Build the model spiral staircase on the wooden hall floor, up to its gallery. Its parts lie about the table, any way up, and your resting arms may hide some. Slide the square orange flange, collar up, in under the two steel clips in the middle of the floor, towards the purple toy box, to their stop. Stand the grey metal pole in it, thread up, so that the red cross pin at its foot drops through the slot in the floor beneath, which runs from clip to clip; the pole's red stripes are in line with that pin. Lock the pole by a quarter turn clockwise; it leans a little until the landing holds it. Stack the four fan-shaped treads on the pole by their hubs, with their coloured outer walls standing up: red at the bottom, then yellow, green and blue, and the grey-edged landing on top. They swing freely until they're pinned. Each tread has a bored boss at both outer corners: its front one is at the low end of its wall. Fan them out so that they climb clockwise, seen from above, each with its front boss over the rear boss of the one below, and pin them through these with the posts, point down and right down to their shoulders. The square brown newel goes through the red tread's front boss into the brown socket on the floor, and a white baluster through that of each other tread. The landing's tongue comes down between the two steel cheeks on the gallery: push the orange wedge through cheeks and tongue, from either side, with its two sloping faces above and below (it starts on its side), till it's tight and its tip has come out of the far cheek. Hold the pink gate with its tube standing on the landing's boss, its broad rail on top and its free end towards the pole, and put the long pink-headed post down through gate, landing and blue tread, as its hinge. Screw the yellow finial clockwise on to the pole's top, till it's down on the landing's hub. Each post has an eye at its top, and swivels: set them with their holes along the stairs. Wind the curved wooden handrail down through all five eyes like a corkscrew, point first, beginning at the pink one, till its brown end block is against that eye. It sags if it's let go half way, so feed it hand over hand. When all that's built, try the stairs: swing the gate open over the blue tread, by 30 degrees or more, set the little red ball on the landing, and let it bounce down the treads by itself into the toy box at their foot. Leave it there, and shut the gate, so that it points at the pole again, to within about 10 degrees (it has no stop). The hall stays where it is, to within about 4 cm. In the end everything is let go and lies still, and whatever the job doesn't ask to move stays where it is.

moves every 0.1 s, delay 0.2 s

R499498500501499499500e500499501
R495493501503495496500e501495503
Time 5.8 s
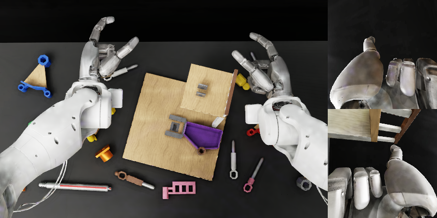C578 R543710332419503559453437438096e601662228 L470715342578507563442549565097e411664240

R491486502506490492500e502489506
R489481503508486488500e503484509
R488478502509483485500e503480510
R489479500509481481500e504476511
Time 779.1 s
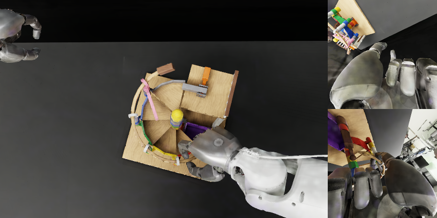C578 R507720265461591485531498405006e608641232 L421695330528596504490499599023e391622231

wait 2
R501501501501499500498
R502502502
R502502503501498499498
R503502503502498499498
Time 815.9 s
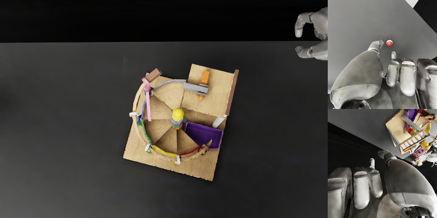C578 R571694331474596503491500400024e610629232 L369747293478597508526498596042e383643217

L499504500
L500503500
L500503500500500500495
L500503500500500500495
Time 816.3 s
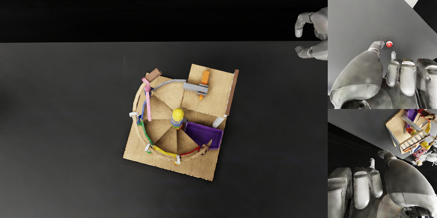C578 R571694331474596503491500400024e610629232 L369749293477597508527499596037e383644218

L499503501
L499504501
L500504500
L500502500
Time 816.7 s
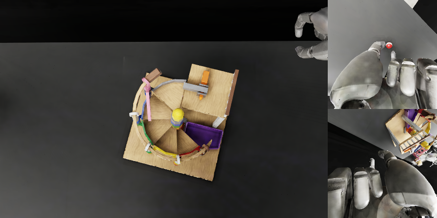C578 R571694331474596503491500400024e610629232 L368750293477597508527499596033e384645219

L500502500500500499496
L500503501
L500504501
L500504500
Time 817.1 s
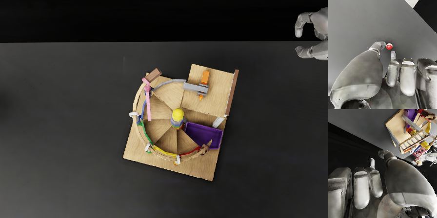C578 R571694331474596503491500400024e610629232 L368751293478597508527499596028e385646220

L500503500
L500502500
L500503501
L499504501
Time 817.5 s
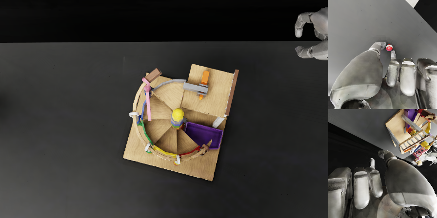C578 R571694331474596503491500400024e610629232 L368753293478597508527499596028e385647221

L500503500
L500502500
L500503501
L500502500
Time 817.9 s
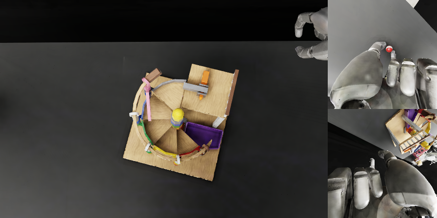C578 R571694331474596503491500400024e610629232 L367754293478597508527499596028e386648221

L501501500
L501502500
L500502500
L500500500
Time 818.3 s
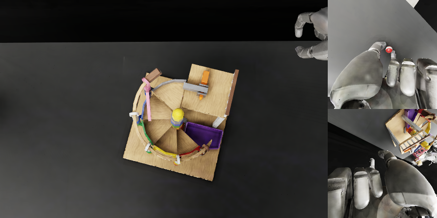C578 R571694331474596503491500400024e610629232 L367754293478597508527498596028e386648222

hold
hold
hold
L500501500500500500474
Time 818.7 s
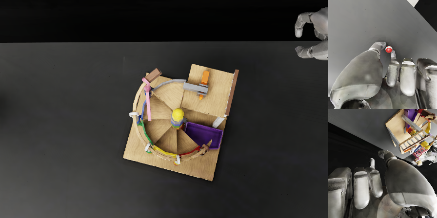C578 R571694331474596503491500400024e610629232 L367754293478597508527498596028e386649222

L500501500500500500474
L500500500500500500487
L500500500500500500487
L500500500500500500487
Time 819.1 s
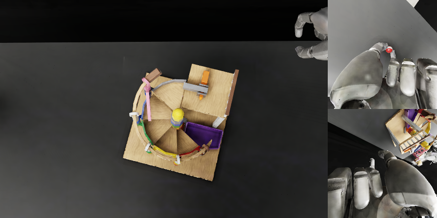C578 R571694331474596503491500400024e610629232 L367755293478597508527498596017e386647221

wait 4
L500493500
L500487500
L499469501
L499454501
L497458502
L498469501
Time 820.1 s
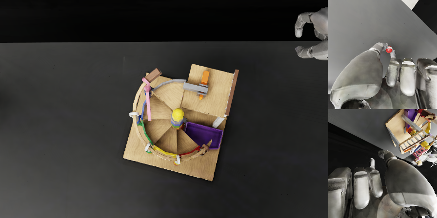C578 R571694331474596503491500400024e610629232 L368742293478597507528499596017e382642216

L499484500
L499496500
hold
hold
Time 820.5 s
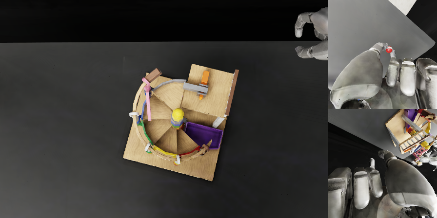C578 R571694331474596503491500400024e610629232 L367734293478597508527498596017e379637210

hold
L510497506501502499490e501500502
L538489520501506496490e502499508
L573477535501512493490e505497515
L603463541502517492490e507496520
L622448537504521492490e509493523
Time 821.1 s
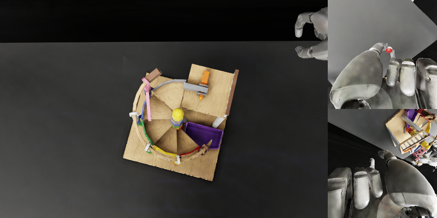C578 R571694331474596503491500400024e610629232 L384729301485598511536496593017e381636214

L632436525504525493490e511491525
L631428508505527496490e513490526
L620428490506527498490e513489524
L602433476507525500490e513489521
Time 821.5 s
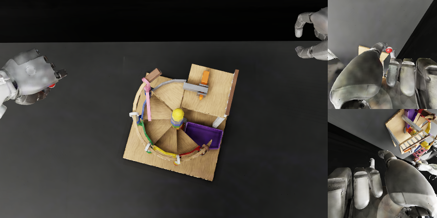C578 R571694331474596503491500400024e610629232 L441703311500598519566486574017e385633223

L581444469507522502490e512489517
L556459472505517503490e510491514
L531477482503509502490e506495508
L511492493501503500490e502498502
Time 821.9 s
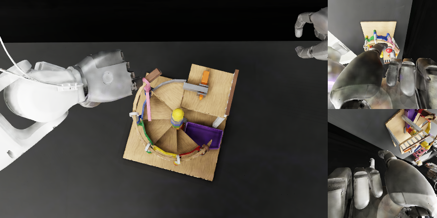C578 R571694331474596503491500400024e610629232 L477678299506596527587482546017e389629231

L501499500
hold
hold
hold
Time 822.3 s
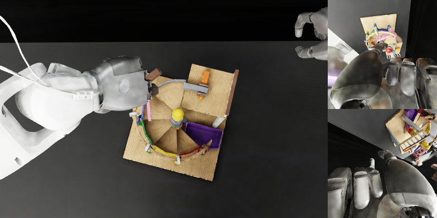C578 R571694331474596503491500400024e610629232 L480676298506596528588481544017e392629234

L513513502e508504510
L541543505e526516530
L563563500e542528541
L554551493e536525530
L524522494e516512512
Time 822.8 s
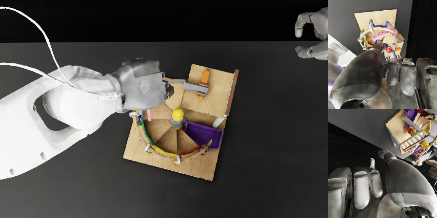C578 R571694331474596503491500400024e610629232 L498694299506596528588481544017e399634241

L504504499
hold
hold
hold
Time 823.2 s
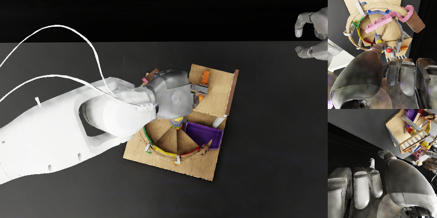C578 R571694331474596503491500400024e610629232 L501697298507596528588481544017e405638245

L500501501
L500503501
L501503501
L501503501
L500503501
L500503501e502494502
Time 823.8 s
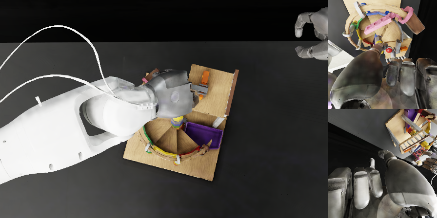C578 R571694331474596503491500400024e610629232 L501698298506596528588481544017e405638246

L501504501e503493503
L501502501
L500502500500499500490
L500502501
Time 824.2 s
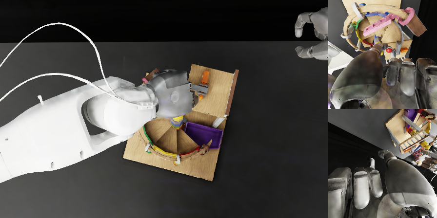C578 R571694331474596503491500400024e610629232 L501700299506596528588482544017e406637246

L501503501
L501503501
L500503500
L500503500e502494502
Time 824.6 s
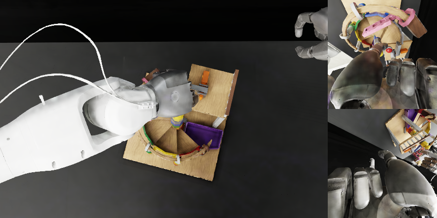C578 R571694331474596503491500400024e610629232 L501701299506596528588482545017e406637247

L501503501e503494502
L501502502
L500504501
L500503501
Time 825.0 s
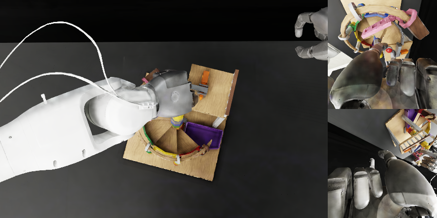C578 R571694331474596503491500400024e610629232 L501702300506596528588482545017e407636247

L501503501
L501503500
L500502500501499500490
L500503501
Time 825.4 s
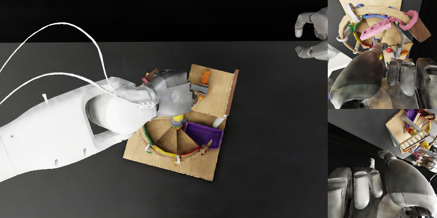C578 R571694331474596503491500400024e610629232 L501704300506596528588482545017e407636247

L500504501e503495503
L501503501e503494503
L501501502
L500503501
